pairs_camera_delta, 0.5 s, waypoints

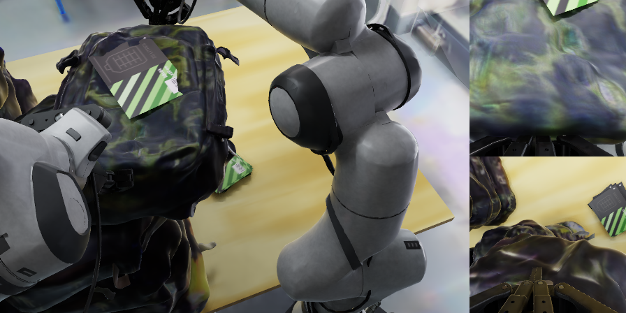R -180 -280 1036, -36 63 69, 93 20 31, 0. L -203 53 784, 18 17 97, 98 -14 -16, 0. Camera 1252, 0 -59 -81

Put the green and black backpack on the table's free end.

R: position x=+65 y=+5 z=-16 rotation rx=-3.4 ry=+1.0 rz=+3.5 grip=+1 | L: position x=+39 y=-66 z=+22 rotation rx=+4.6 ry=+3.7 rz=+5.3 grip=+1
